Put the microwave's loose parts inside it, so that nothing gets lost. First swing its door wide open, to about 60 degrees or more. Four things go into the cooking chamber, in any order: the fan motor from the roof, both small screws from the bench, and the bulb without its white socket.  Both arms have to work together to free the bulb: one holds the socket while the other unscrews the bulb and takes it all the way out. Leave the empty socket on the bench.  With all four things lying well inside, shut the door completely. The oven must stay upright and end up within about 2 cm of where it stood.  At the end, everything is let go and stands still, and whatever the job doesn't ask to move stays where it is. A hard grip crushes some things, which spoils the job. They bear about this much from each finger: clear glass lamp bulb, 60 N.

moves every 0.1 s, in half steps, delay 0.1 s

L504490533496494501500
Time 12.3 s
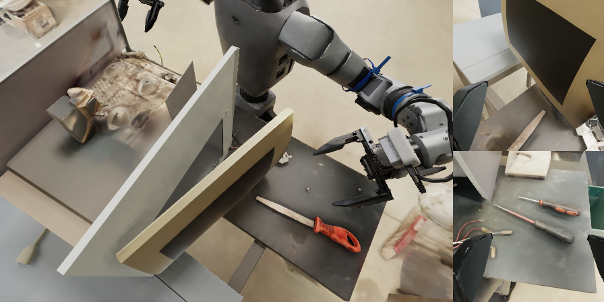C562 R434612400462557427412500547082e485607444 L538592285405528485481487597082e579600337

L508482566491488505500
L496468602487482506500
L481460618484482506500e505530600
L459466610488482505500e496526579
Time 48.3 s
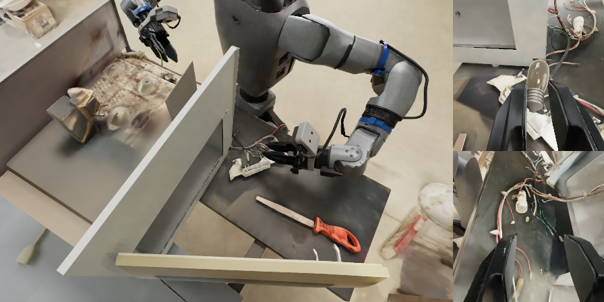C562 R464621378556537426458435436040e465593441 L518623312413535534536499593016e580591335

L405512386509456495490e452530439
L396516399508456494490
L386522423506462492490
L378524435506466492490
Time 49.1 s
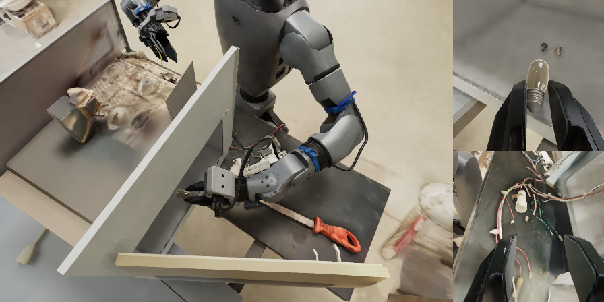C562 R463621378556537426458435436040e465593441 L474625288406533505502491600016e554605315

L408522470498490491490
L427518472496492493490
L466508471496492495490
L488500476496494498490
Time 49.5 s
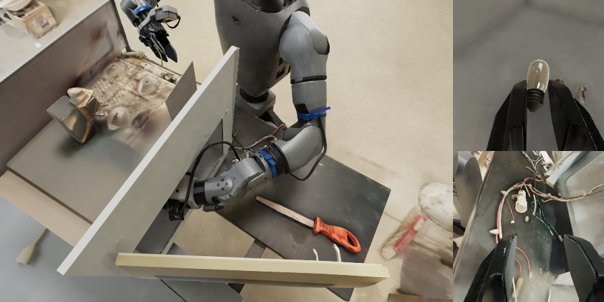C562 R463621378556537426458435436040e465593441 L457630287407537504500491600016e538609313

L502488477496494501490
L500486482497496503490
L499486483497496503490
L500486482497496503490
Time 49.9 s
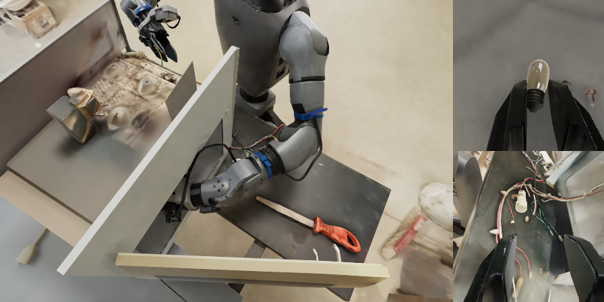C562 R463621378556537426458435436040e465593441 L456631286408538503499491600016e536609313

L500486484
L500486490
L499490493
L499494496
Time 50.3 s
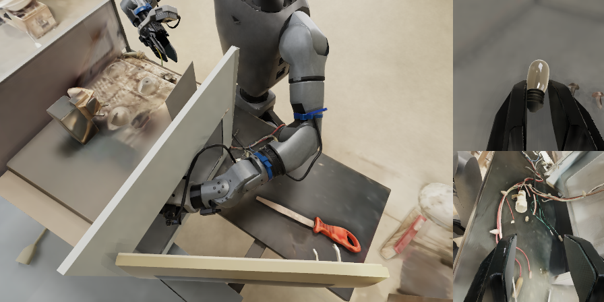C562 R463621378556537426458435436040e465593441 L456630285407538501498492600016e536609313

L499496498
hold
hold
hold
L500500500500500500514
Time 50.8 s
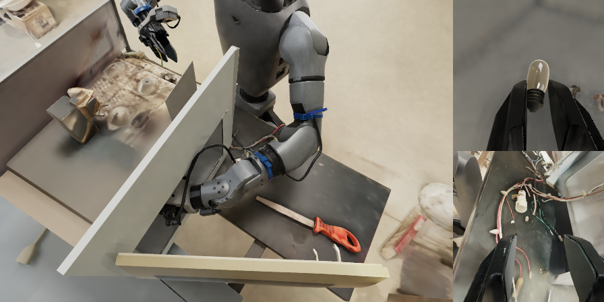C562 R463621378556537426458435436040e465593441 L456629284407537501498492600016e536609313

L500500500500500500512
L500502500500500500509
hold
L535496502
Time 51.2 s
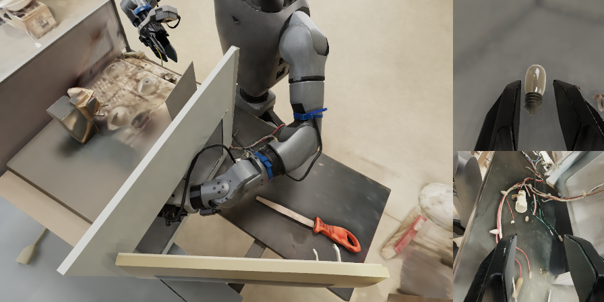C562 R463621378556537426458435436040e465593441 L456629284407537501498493600027e537609313

L571490504
L609480509501504517500
L621468511504510533500
L611444502500518560500
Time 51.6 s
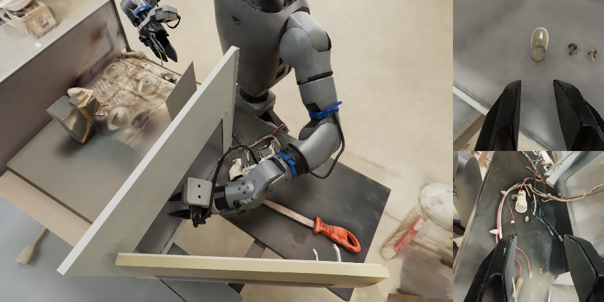C562 R463621378556537426458435436040e465593441 L471630284407537500497493600027e547608314

L595428489496522576500
L573390478487520566500
L567374478482518541500
L547354487478516508500
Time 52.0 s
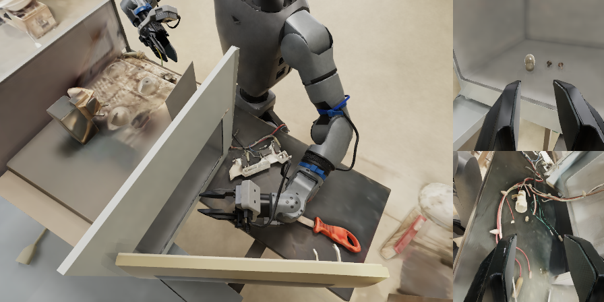C562 R463621378556537426458435436040e465593441 L487617283401502512512498599027e555609318

L529348494479510494500
L517350499481504480500e533402483
L508350501485500479500e514400486
L502348499487494485500
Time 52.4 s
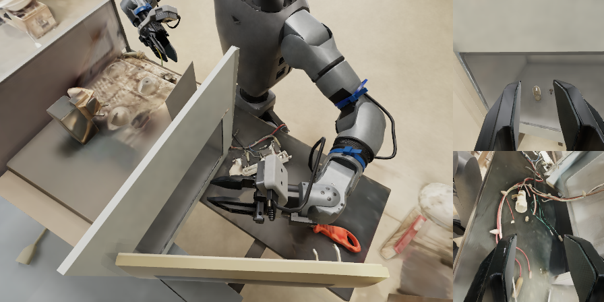C562 R463621378556537426458435436040e465593441 L492591281402510518519513597027e561594314

L499348498488492489500
L487354500498484507506
L480368498507478518506
L463398499511468529506
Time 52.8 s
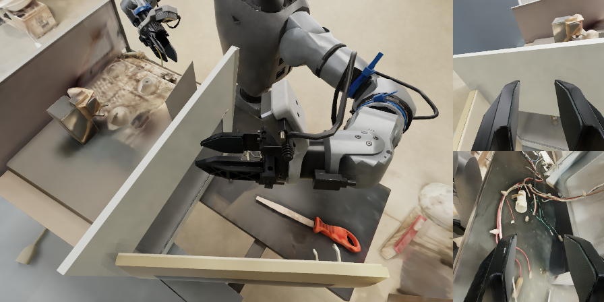C562 R463621378556537426458435436040e465593441 L490561283401512512515525596030e560578313

L451416504508462535500
L439450514498456525505
L437456524485452520500
L430490525472444497505
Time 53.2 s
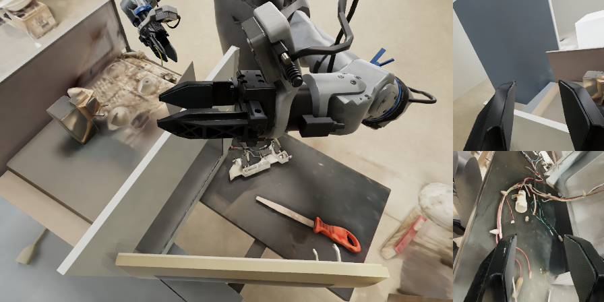C562 R463621378556537426458435436040e465593441 L482543286401491490487528595036e556575311

L425514523466438481500
L425534516454430460505
L424550509449426448500
L433554501443426438500
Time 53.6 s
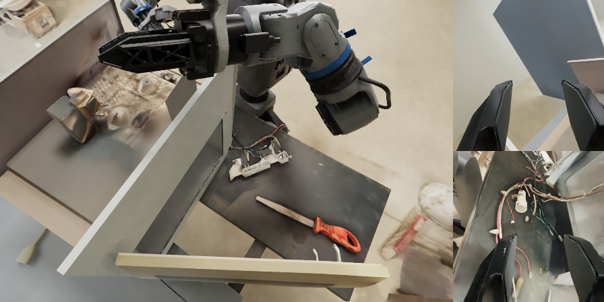C562 R463621378556537426458435436040e465593441 L469538297408489463463552577042e541572307

L442552496441428432500
L457542489441436432505
L464536485444444432505
L469532484445452431506
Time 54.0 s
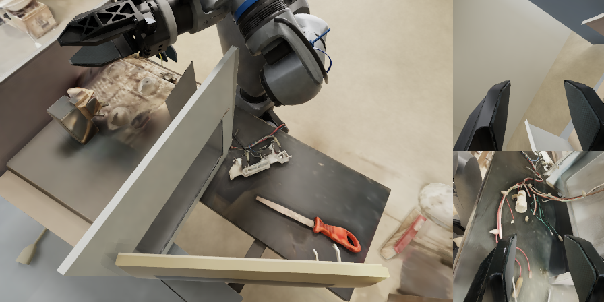C562 R463621378556537426458435436040e465593441 L457543303423499436467587538045e520560313

L464540488449456426500
L469536484447462424505
L476524478449466426500
L476524478450476422505
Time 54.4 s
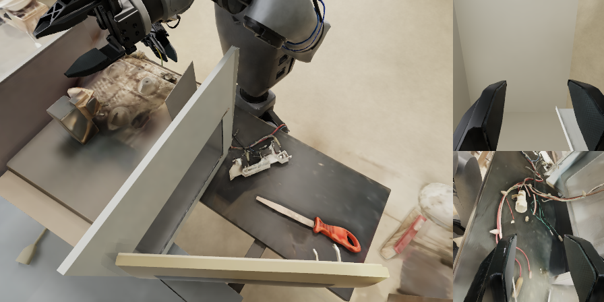C562 R463621378556537426458435436040e465593441 L449548307437505423504600503052e514547328

L475526479451482416500
L477528475457494411500
L475528479466506409500
L477530482482520416500
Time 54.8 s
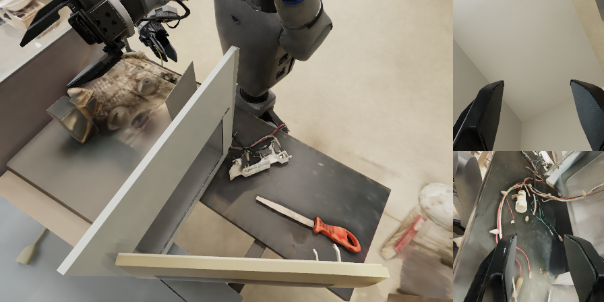C562 R463621378556537426458435436040e465593441 L443555309443515419552583479055e512540342

L479532487494526421500
L483530488508532434500e513508447
L484526490515534443500e504520437
L487522490521534454500
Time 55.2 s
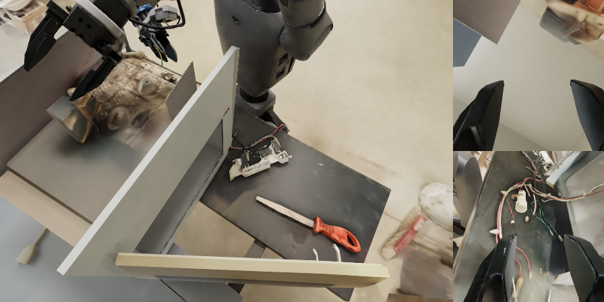C562 R463621378556537426458435436040e465593441 L440564308442543431578553467055e513540340

L484516503521534462500
L489510496521526472500
L493506495520520481500
L496496495512510490500
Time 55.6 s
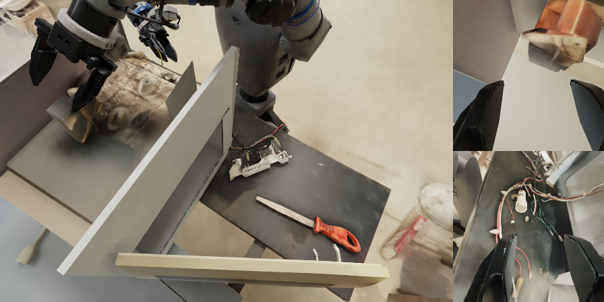C562 R463621378556537426458435436040e465593441 L438569309443566450582538457055e511545332

L497488497506504498500
L499488496
L499492493
L499494493
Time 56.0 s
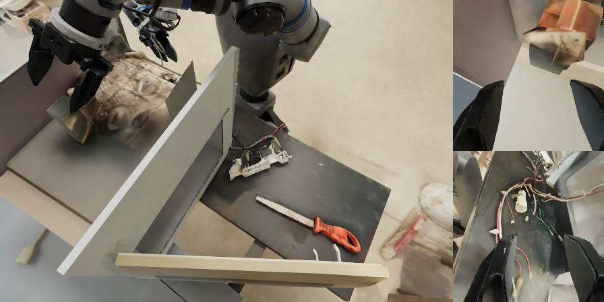C562 R463621378556537426458435436040e465593441 L438569309444570456581537455055e508547331

L499492493501496504500
L501492492
L501496492
L501496494
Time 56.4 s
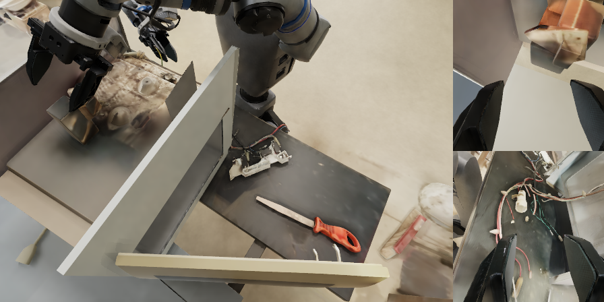C562 R463621378556537426458435436040e465593441 L438569309443570456581538456055e508547331

L500496497
hold
hold
L499516498
L499530496
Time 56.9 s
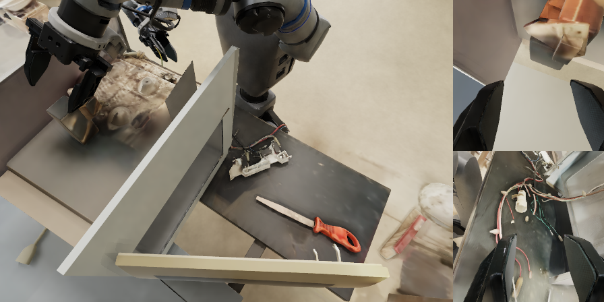C562 R463621378556537426458435436040e465593441 L438568308443569455581539456055e508547331

L499542493497498500500
L496542493
L495542491
L494540489
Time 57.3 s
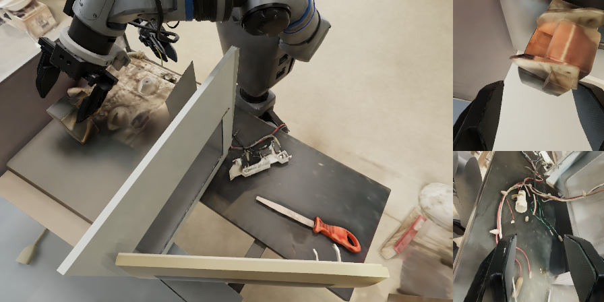C562 R463621378556537426458435436040e465593441 L437575308443569456581539457055e510547330

L493542488499498498500
L490540488
L492524491497498500460e493516488
L496512498496500498460e497510490
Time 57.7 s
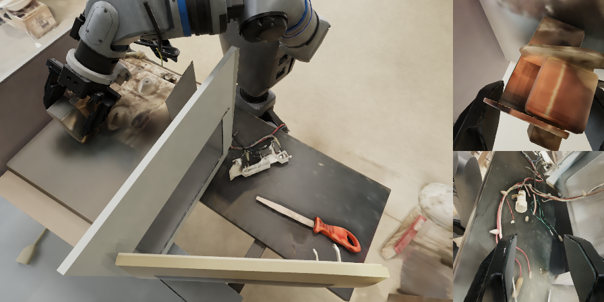C562 R463621378556537426458435436040e465593441 L436581306443569455582540458050e509549329

L500506503497500497460
L498512510499504496461
L498512510502504496462
L498512510502506496462
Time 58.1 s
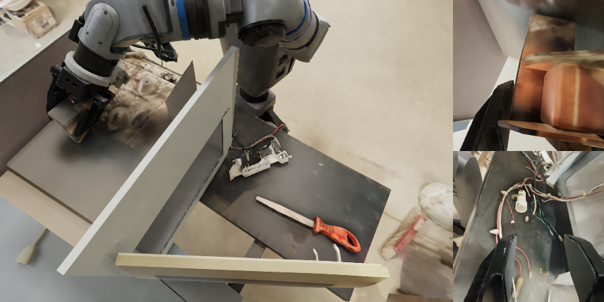C562 R463621378556537426458435436040e465593441 L436581305444568452582540460038e509550328

L498512510502504496490
L499510508
L499510506
L499510506
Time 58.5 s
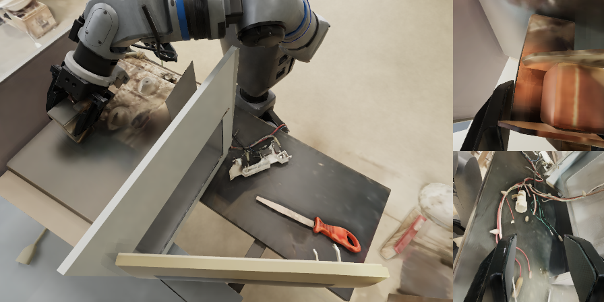C562 R463621378556537426458435436040e465593441 L436581305444568453582540459038e509550328

L499510506
L499510506
L499510506
L499510506
L507482505513502503490
L511452504525502508490
L524420498555500522490
L530388486576494541465
L539372475587488552465
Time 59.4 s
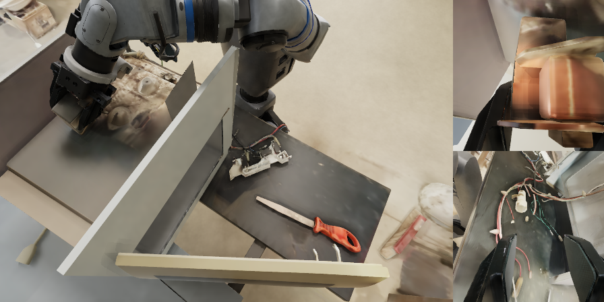C562 R463621378556537426458435436040e465593441 L439577306442575468581548467035e510551325

L538378484592492554465
L544388487593494555490
L550390482593494558490
L574408473593498555490
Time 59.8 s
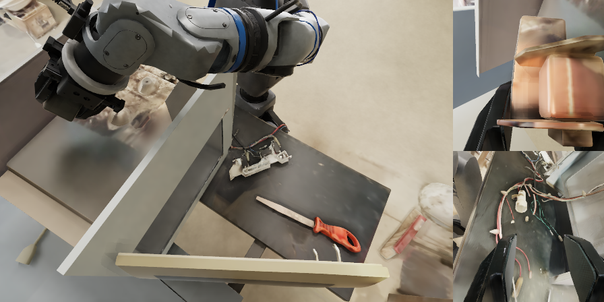C562 R463621378556537426458435436040e465593441 L446561300425567501567574507035e515556318

L585424471592506554490
L606446471589516551490
L611456480586522551490
L612474485588522549490
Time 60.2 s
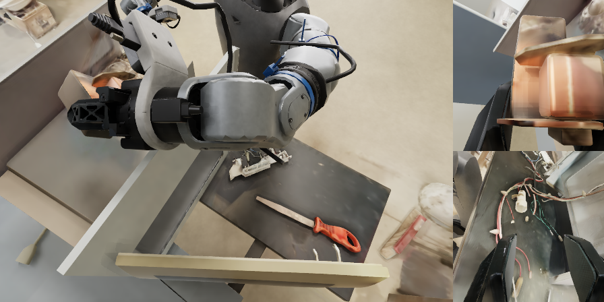C562 R463621378556537426458435436040e465593441 L463554290412538529548572550035e526562310

L608484489592518548490
L596502496595514543490
L587514501596510540490e603562508
L568508506583506538490e585548515
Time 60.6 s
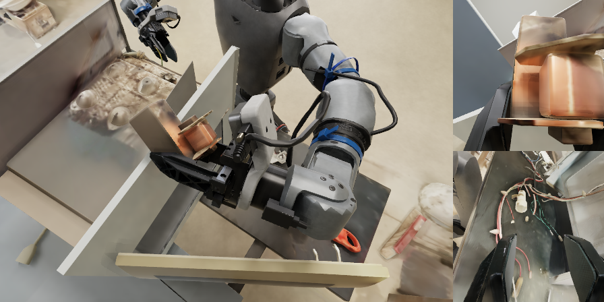C562 R463621378556537426458435436040e465593441 L482561283409499541537542583035e542573307

L559494508568504535490
L544474513547504534490
L541478505537500529490
L539484504531496528490
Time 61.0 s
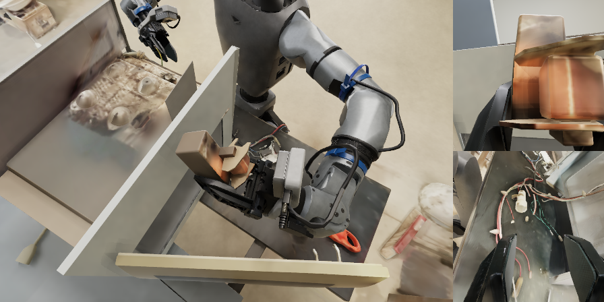C562 R463621378556537426458435436040e465593441 L492572281409473533533504594035e555582310

L542486507528496531490
L546514514514492530490
L548534520497490528490
L534562532466490510490e516564526
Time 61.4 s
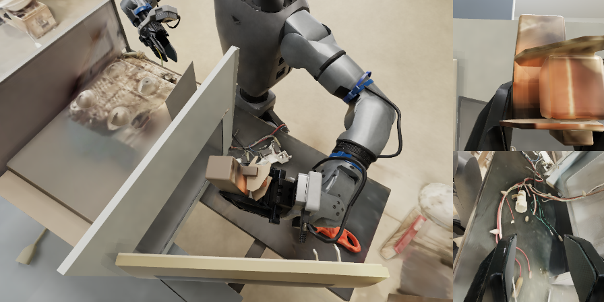C562 R463621378556537426458435436040e465593441 L499582280410460519526487596035e561591314

L521582537445492491490e506562523
L507600543443500459490
L503608541453504440490
L493614545471510425490
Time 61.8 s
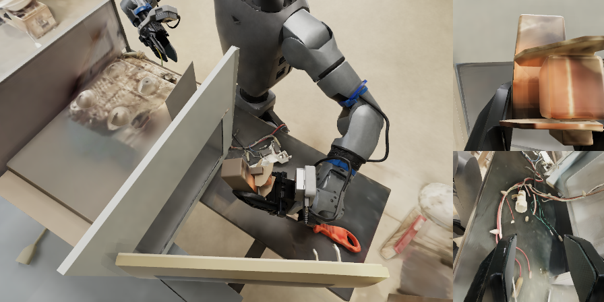C562 R463621378556537426458435436040e465593441 L503599287406475523522505597035e564599318

L483616545485510419490
L456604550493512423490
L434598552501508429490
L406572552502506446490
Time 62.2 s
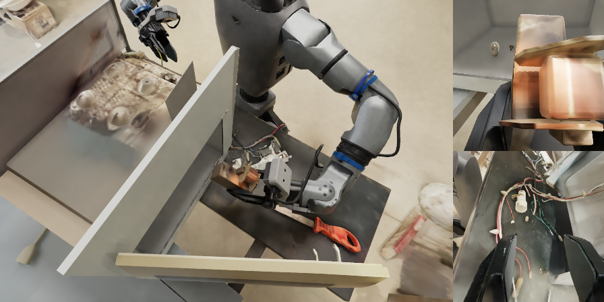C562 R463621378556537426458435436040e465593441 L498619294407522528529500596035e565593317

L393554553501504460490
L391534547500504474490
L396526544497504481490
L417516532497502487490
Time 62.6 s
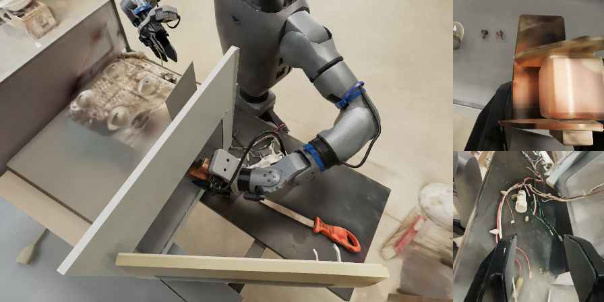C562 R463621378556537426458435436040e465593441 L478628302414541531531492595035e557597313

L435512525497502490490e451534494
L469510513496500493490e473522499
L489506506496500495490
L505504496496500495490
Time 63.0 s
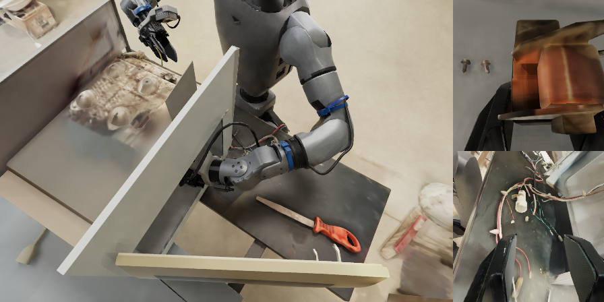C562 R463621378556537426458435436040e465593441 L467629307416543532532492594035e549602311

L505504496
L505504496
L503504497
L503504497
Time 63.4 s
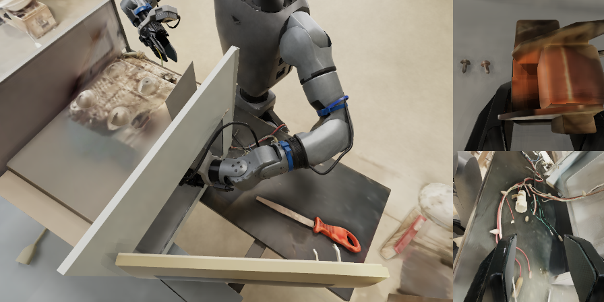C562 R463621378556537426458435436040e465593441 L467629307416543532532492594035e549602311

L503502497
hold
hold
L503502497499498498520
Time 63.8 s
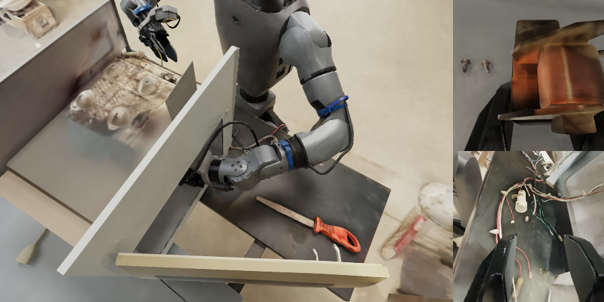C562 R463621378556537426458435436040e465593441 L467629307416544532532492594035e549602311

L502504499499498498520
L503504500500500500517
L495494504
L529486494
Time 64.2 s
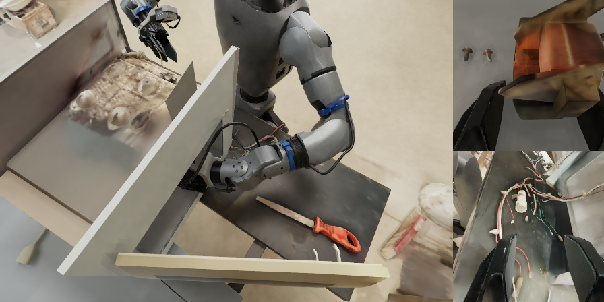C562 R463621378556537426458435436040e465593441 L468631306417547530530492595052e550602312

L563480484
L598468474506500508500
L609458469510498512500
L611438462516492523500
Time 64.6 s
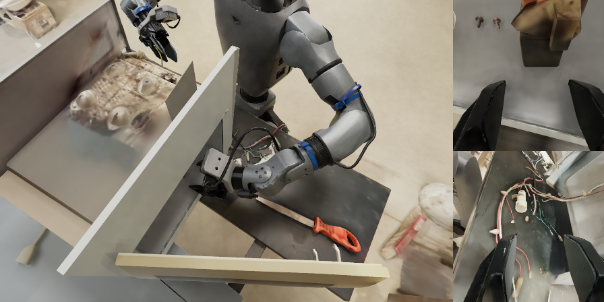C562 R463621378556537426458435436040e465593441 L482630302417548529528491595052e558596313

L602418454520488533500
L590394446521482545500e541458528
L587384438522476549500e534472529
L589378432521470550506
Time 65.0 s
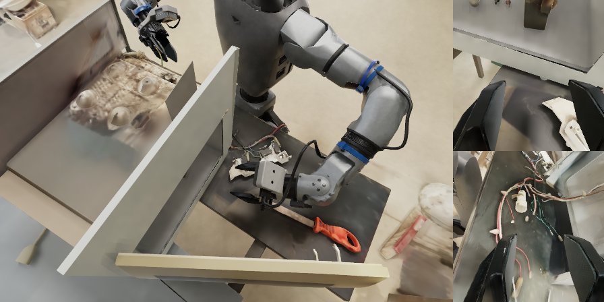C562 R463621378556537426458435436040e465593441 L504624296411536529521477595052e568586318

L587374430520468549506
L593378430515464543508
L597384432515462537505
L602388431504454523507e536492543
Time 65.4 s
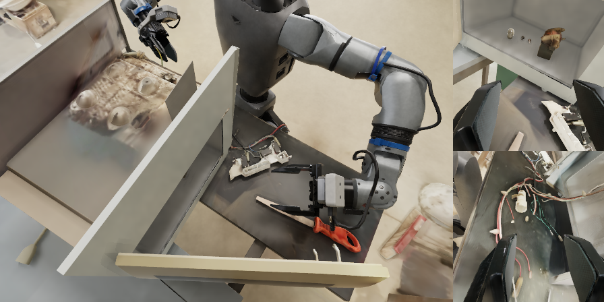C562 R463621378556537426458435436040e465593441 L522608285402515514508465593060e574582324

L603392430493446511505e537490547
L603406420482432500506
L593414405472422497500
L567426387462418498500
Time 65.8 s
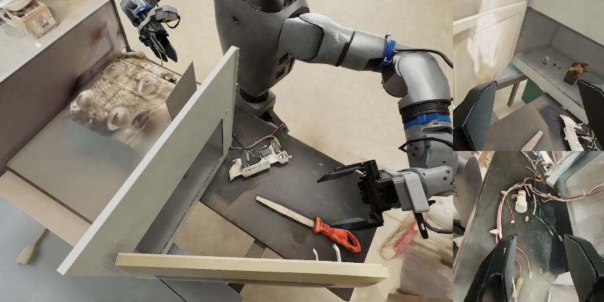C562 R463621378556537426458435436040e465593441 L540593273403511480477467591068e579580330

L545440379461422494500
L498460398468448480500e485502476
L460474421479472468500e474488462
L453488459488488473500
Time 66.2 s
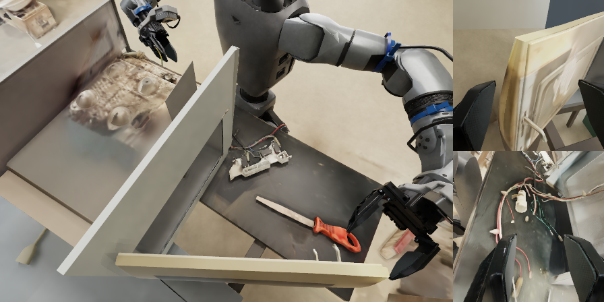C562 R463621378556537426458435436040e465593441 L545585255419512443441486580069e579579330

L463494484494496487500
L486492530494504499500
L497490562497512503500
L496486605495524504500
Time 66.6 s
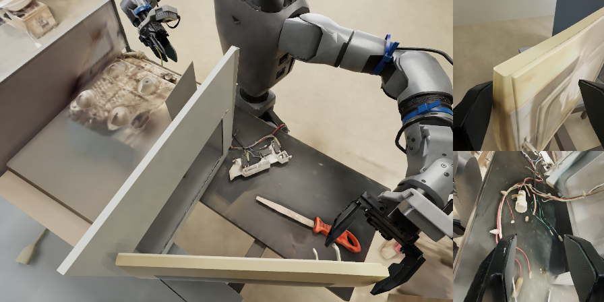C562 R463621378556537426458435436040e465593441 L539586254422519441439493579069e578578329

L490482623495530504500
L477482641494536502500
L471484646494540502500
L461484650494544502500
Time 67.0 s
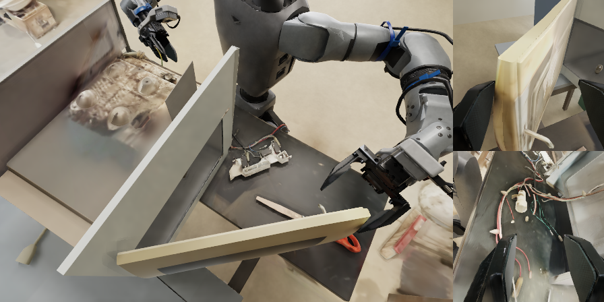C562 R463621378556537426458435436040e465593441 L539586275414518452451492587069e584580343

L454486648494546502500
L445488644494550502500
L440488641494554502500
L428490635496560501500e499510521
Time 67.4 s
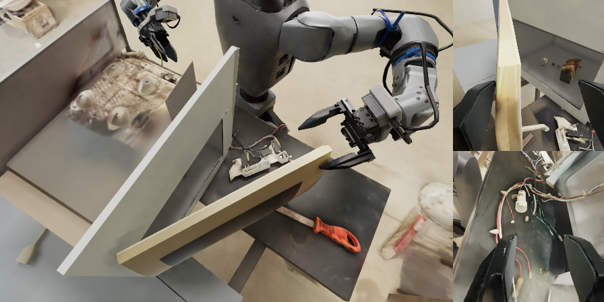C562 R463621378556537426458435436040e465593441 L531585299404516477475493597069e586581356

L420492629497562503500e500510500
L419496612498558501500
L420498595501554502500
L434496571503542503500
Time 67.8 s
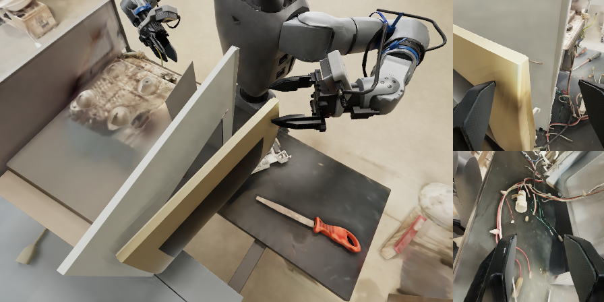C562 R463621378556537426458435436040e465593441 L516584319402517512511496599069e586583355

L447494552504530505500
L474492525504512505500
L489492509505504506500
L500492503505502506500
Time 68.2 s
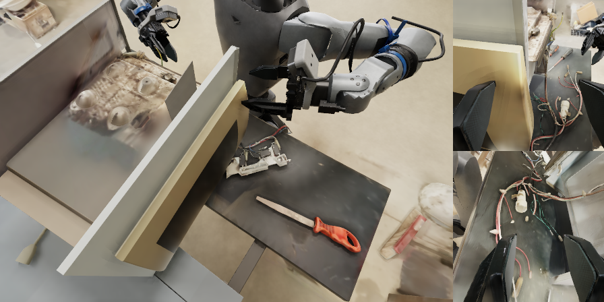C562 R463621378556537426458435436040e465593441 L507585327406519528528496596069e585582347

L501492504505502506500
L501492504504500505500
L501492504504500505500
L500492503
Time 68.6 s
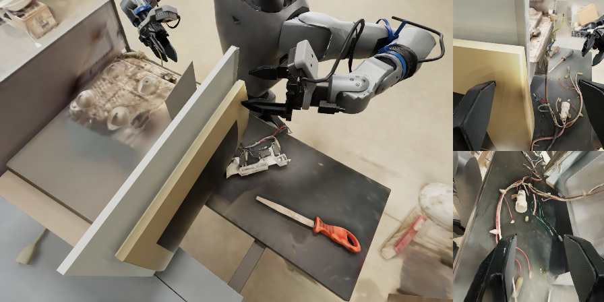C562 R463621378556537426458435436040e465593441 L507585327406518527527495596069e585582347

L500494503
L501496502
hold
hold
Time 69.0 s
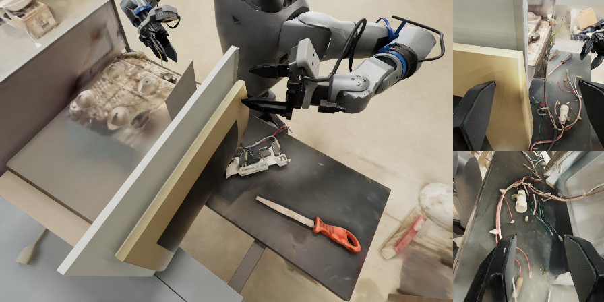C562 R463621378556537426458435436040e465593441 L507584327405516528527495596069e585581348

hold
hold
L535498489
L567494478
L583494468
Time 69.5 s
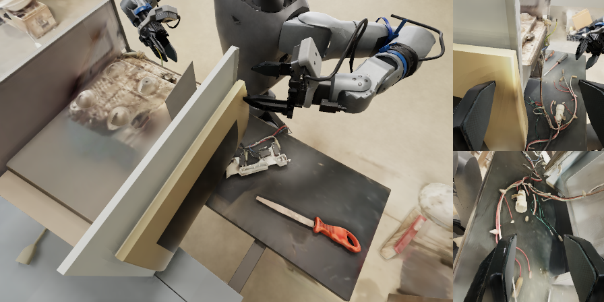C562 R463621378556537426458435436040e465593441 L510583328406515530530494595069e586582349

L580498462
L551502473
L526502484
L506502492
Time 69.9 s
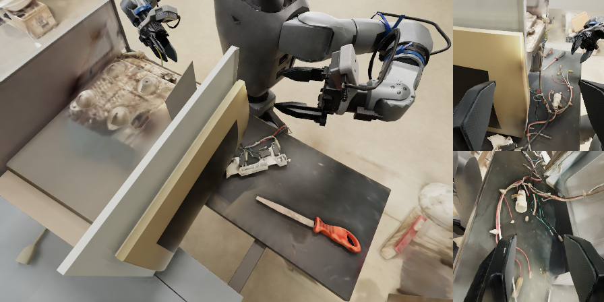C562 R463621378556537426458435436040e465593441 L521582324406514530530494595069e586583354

L504502492
L504502492
L502502493
L502502496
